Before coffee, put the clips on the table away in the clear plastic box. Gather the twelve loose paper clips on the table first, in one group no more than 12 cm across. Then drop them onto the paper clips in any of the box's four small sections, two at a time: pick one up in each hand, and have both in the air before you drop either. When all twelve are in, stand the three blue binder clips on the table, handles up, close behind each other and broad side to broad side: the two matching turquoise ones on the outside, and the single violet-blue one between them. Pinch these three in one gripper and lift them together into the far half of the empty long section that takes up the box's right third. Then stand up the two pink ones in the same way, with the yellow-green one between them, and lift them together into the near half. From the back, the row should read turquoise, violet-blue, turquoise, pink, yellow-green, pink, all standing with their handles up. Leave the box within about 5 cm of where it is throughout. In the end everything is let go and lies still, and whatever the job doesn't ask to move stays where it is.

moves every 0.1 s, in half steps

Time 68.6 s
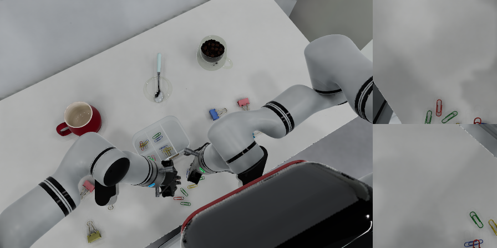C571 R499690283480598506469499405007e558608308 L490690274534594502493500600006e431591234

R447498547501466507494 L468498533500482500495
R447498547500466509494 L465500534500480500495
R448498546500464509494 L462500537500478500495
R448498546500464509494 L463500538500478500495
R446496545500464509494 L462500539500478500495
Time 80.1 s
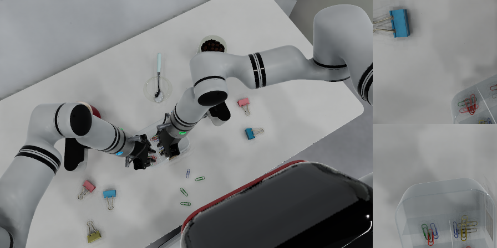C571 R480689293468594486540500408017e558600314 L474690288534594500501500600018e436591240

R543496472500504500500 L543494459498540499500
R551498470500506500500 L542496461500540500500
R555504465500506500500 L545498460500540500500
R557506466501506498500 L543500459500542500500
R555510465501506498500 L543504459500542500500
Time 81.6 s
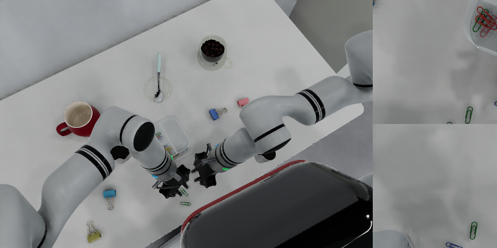C571 R503692277468594490531500405017e576608309 L494692268526594477566500575018e445593245

R507502495 L512502490500512500500
R507504495 L509504491500510500500
R504504496 L508502493500510500500
R502502496 L507500495e504490509
Le503488508
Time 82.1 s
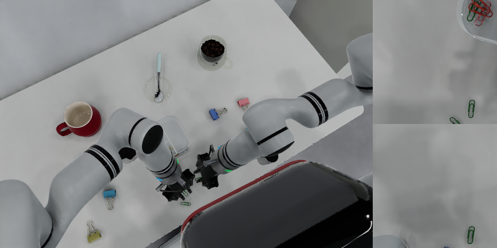C571 R504693276468594490530500405017e577609308 L496693265524594475571500570018e446593246

L503498504
hold
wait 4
R501520498 L500520500
R501542498499502502500 L500542500
R502544501 L502544496
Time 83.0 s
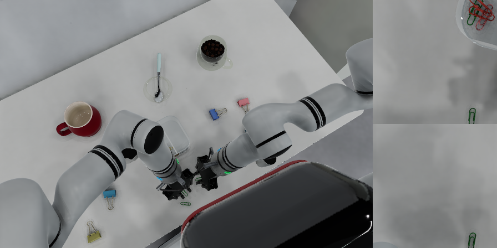C571 R504698276467594490530500404017e578610307 L495698266524594476571500570018e448595246

R500536500 L504536497
R498522499 L503522499
R500512500 L501512498
R499506502 L501508498
R501506503 L501506498
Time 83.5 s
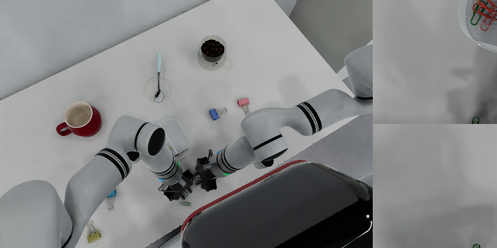C571 R504702276467594490529500404017e578612305 L496702266524594476571500570018e451597246

R500506500501500498495 L501506498500500500495
R500506500501500498495 L499506497500500500495
R502506501500500500492 L499506497500500500493e498494504
R503506504500500500495 L499506497e500494504
R503504504501500498489 L496504498500500500489
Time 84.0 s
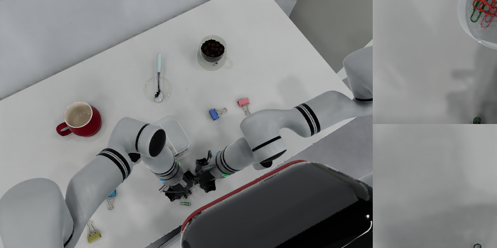C571 R503703275466594490529500404007e578612305 L497703266525594476571500570007e451596246

R504504504501500498492 L496502498499500502492
R504482504501500498494e504500500 L496480498499500502495
R504460504501500498494e505494507 L496458500502500501495
R502438501500500500494 L495436502502500501495
R503428504 L493426505
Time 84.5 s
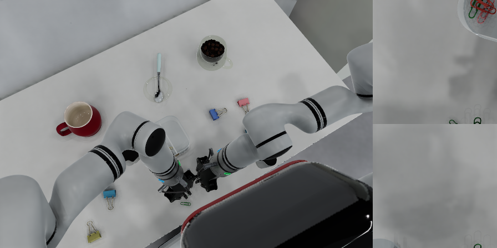C571 R504694275467594489529499404006e579611306 L497694265524594476570500571006e447592247

R501454507 L495452506
R503486508 L496484504
R504500506
hold
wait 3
R483500516500494500494 L485500517500484500495
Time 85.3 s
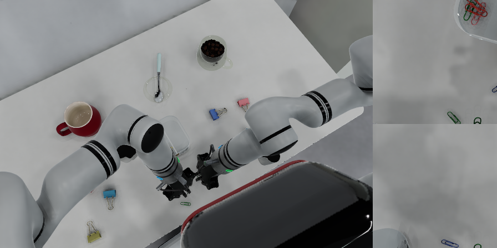C571 R503690276467594489531500405006e577609309 L496690266524594476569500572006e445589247

R466500532500486500494 L470500534500468500495
R452498547502482501494 L460502540500462500495
R446498549500480500494 L464500536501462498495
R456498539500486500494 L476500526501472498495
R456498539500486500494 L474502525500474500495
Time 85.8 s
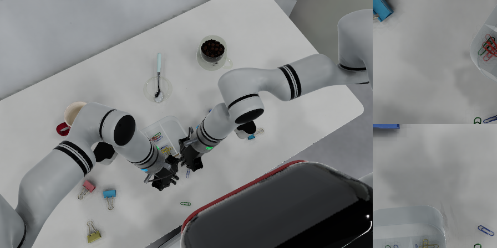C571 R493690286470594485545500411006e568602314 L488690274530594484547500588006e440589244

R453500541500480500494 L471502530500468500495
R454496538499486502494 L473502527500474500495
R456496530497486501494 L473500527500474500495
R453500537498482499494 L473500531499468497495
R454498533499486502494 L474502525500474500495
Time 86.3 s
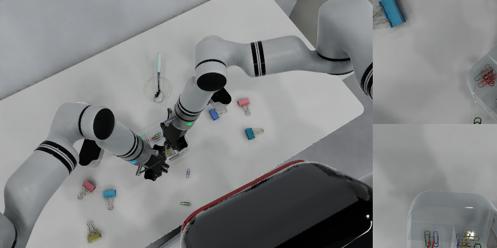C571 R483690297472594481558500418006e558597316 L482690281533594491526500597006e438589243

R463498520497488501494 L476502521500476500495
R469500518498488499494 L478502522500476500495
R471500519500490500494 L475502523500476500495
R477500511500492500494 L485500517501482498495
R483500507498494499494 L486500515501484498495
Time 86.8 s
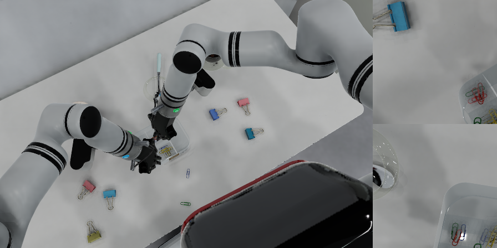C571 R476690304474594478566501425006e548595313 L477690287534594498506500600006e436589241

R487500503498494499494 L487502513500486500495
R490502502 L487502513500488500495
R491502500500496500494 L489502513500488500495
R490500502 L490500511500488500495
R490500502 L490500511500490500495
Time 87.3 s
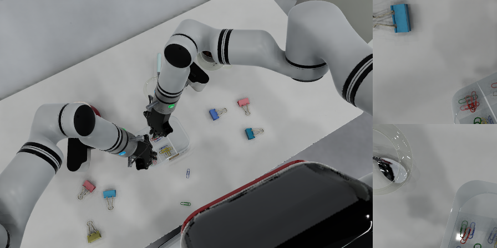C571 R473690305475594477568501427006e543595311 L474690290534594501496500600006e436589241

R495502502498498499494 L492500507501492498495
R497500496498498499514 L496500503501496498514
R498496495500500500512 L500498500500498500513
R498498495500500500509 L502498501500500500510
R504502502
